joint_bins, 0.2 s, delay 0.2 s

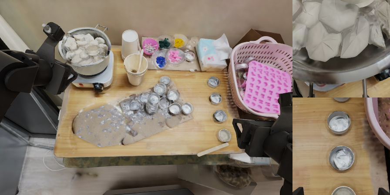R joints -8 21 20 -117 -9 -31 80, 409 -225 135, 64 -5 -77, -9 -100 0, 57. L joints 40 -32 -35 75 45 -11 -64, 571 231 123, 48 -27 -83, -50 -86 -1, 36. Camera 329 62 511, 39 -9 -92, -6 -100 7

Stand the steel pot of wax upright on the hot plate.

128 128 128 128 128 128 128 147 128 128 128 128 128 128 129 178
